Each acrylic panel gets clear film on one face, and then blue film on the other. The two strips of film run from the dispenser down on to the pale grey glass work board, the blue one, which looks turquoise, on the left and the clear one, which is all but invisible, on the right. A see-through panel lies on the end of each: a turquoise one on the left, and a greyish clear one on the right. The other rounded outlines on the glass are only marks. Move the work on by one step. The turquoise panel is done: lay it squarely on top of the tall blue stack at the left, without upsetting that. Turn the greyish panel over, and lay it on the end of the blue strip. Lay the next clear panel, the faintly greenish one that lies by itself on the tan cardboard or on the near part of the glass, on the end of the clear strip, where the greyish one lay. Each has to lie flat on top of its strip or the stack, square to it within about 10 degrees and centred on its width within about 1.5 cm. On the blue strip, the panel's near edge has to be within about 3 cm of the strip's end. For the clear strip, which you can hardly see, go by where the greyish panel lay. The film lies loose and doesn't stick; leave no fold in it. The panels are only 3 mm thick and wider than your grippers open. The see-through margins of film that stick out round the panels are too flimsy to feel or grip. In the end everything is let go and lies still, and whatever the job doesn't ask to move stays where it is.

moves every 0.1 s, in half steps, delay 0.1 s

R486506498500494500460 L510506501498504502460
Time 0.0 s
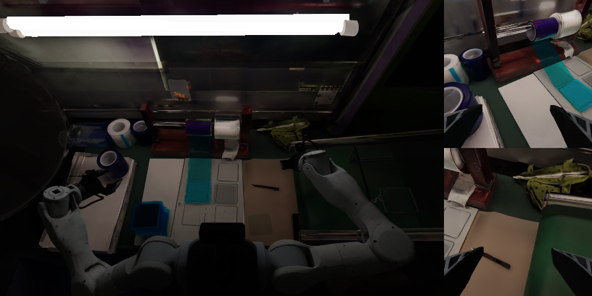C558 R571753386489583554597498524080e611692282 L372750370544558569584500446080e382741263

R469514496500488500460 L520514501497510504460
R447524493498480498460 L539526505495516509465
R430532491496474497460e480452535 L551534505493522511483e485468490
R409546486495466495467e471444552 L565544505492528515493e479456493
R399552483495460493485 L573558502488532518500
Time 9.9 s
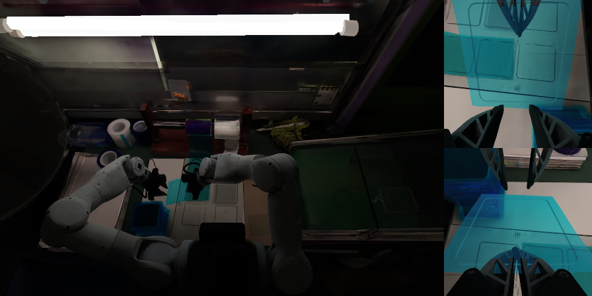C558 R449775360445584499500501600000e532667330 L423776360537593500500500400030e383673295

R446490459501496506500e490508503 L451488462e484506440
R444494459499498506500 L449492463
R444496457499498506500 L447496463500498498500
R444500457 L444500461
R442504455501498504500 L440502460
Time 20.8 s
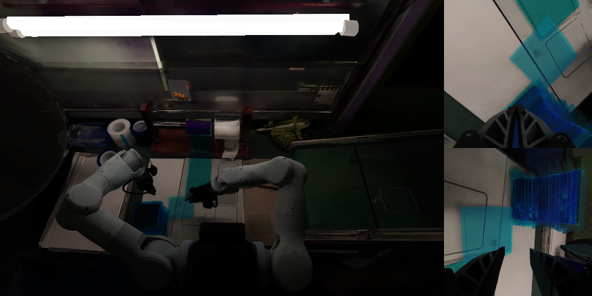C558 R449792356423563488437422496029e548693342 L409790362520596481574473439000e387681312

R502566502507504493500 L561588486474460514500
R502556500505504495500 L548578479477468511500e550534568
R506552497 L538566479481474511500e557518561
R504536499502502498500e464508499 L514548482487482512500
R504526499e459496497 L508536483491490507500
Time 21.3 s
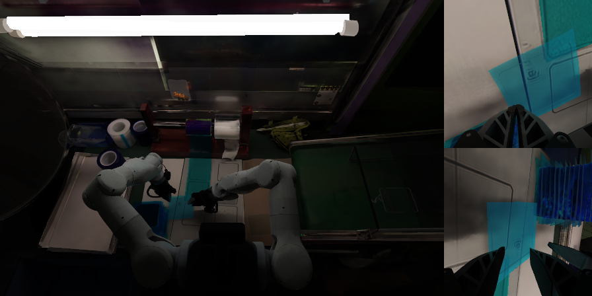C558 R451807357425566494434425496029e540699343 L423808359519593469592472471000e397690328

R497510496 L501518492496494503500e525500519
L498506498e520492513
L492500499
hold
hold
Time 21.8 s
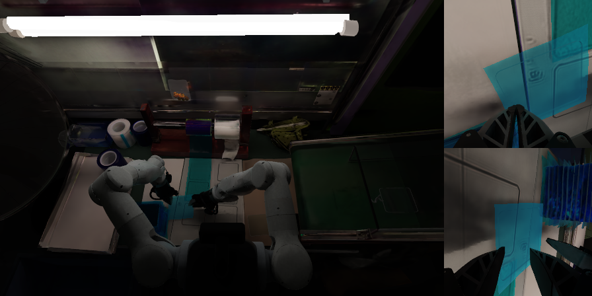C558 R451809357426567494434425496029e536699343 L423811357518593467593473476000e401690331

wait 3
R498508502 L497510496
R496516503500502500500 L497520492
R496518499 L496520488e524498517
R497518494e471504496 L497516492e533492520
R499516496e467500496 L491512495
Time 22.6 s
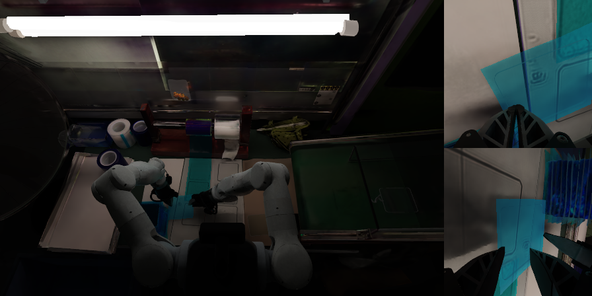C558 R450811358425566496434425496029e534700343 L423814356519593468593473476000e403691333

R497512492 L493510495
R496506497 L497506496
R500508498 L500506498e526496515
R499510496 L500510498e533496518
R499508496e486502498 L494508499
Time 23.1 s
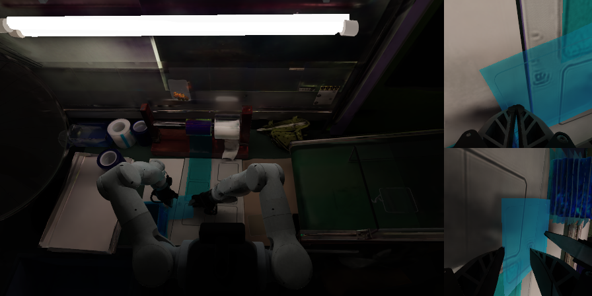C558 R450814358425567496434425496029e530701343 L423816355519593468593473476000e407690335

R499506496e483500496 L496506499
R499504496 L498506498
R500502498 L500508500e520502511
L500504500e519500509
L496502499
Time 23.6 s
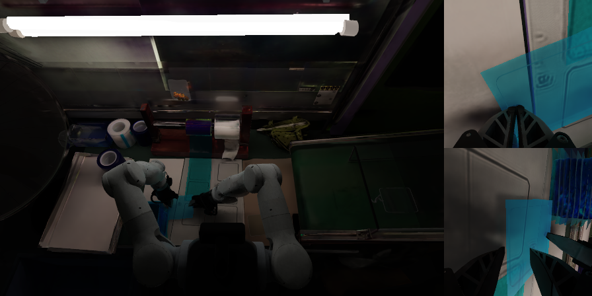C558 R450815358425567495434425496029e528701342 L423818355519593468593473476000e411690337

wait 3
R500502498 L500502498
L500504498
R500502500 L498506500
R500502500 L498506500e515502508
L500504500e515500508
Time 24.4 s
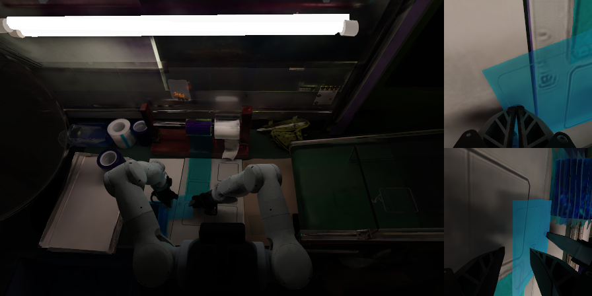C558 R450815358425567495434425496029e528702342 L422818355518593467593473476000e412690338

hold
hold
hold
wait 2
R490500499
R480498499501500504500
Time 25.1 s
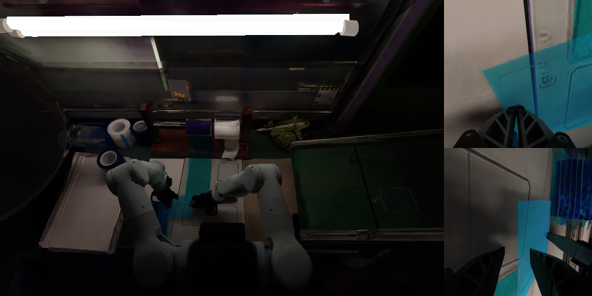C558 R450815357426567495434425496029e528702342 L422819355518593467593473476000e414690339

R470496500
R466498501499500504500
R476486499499500510500 L500498500e515496506
R488476498500500514500 L500496500e517494506
R498482500499502508500
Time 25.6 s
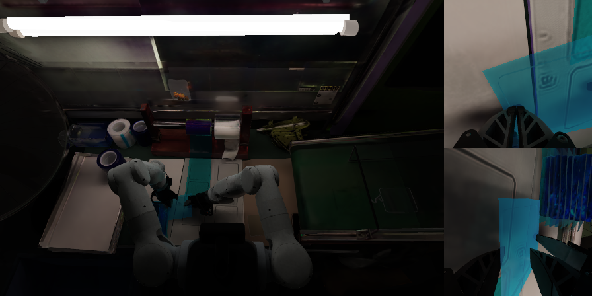C558 R443813357422562495438421496029e527704342 L422819355518593467593473476000e415690339

R496480503499502506490 L500492500
R492470503499500508490 L502484500
R493468505499500508475e496480499 L502478502
R495470505501502506479e494478497 L501474506
R496484501502500502493 L501482504
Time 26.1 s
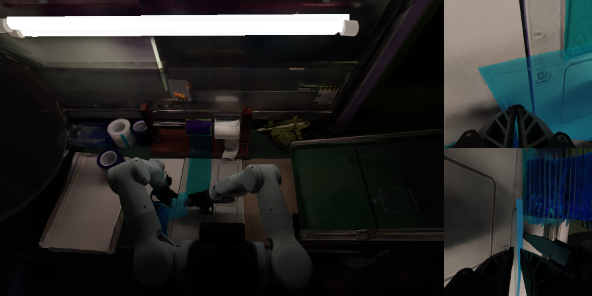C558 R442807357417556495444417497005e528702342 L422815355518593467593473476000e415687339

R500494500 L500494502
hold
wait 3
R502490502 L498486502
R506482503 L499474506500502500500
R511468505 L496456513504506499500
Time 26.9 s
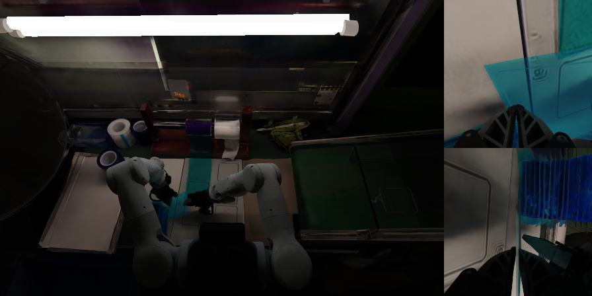C558 R442805357417556495444417496003e528699342 L422812356518593467593473475000e415684338

R515458506 L492446513506510497500
R519444508 L484430518509516495500
R521432507501502504498 L479420521513522492500
R521420505501504506498 L467412525518530487500
R521414503501504506498 L457410524522538485500
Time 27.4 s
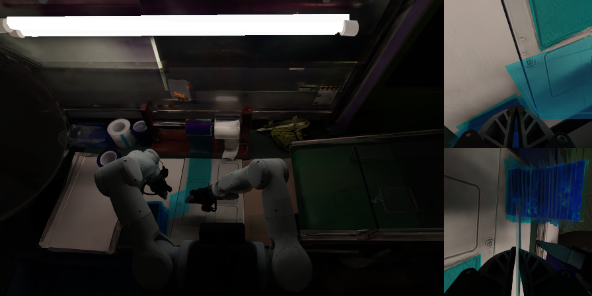C558 R446792356416555495445416497003e532688340 L418796360517594471586472458000e413673331

R514418502501502508498 L450422519524540485530
R508424501501502508498 L450436515526542484530
R501434494501502508498 L448450507524540485520
R497438492501502510498 L448458503524540485500
R490446489501502510498 L447468499524540485500
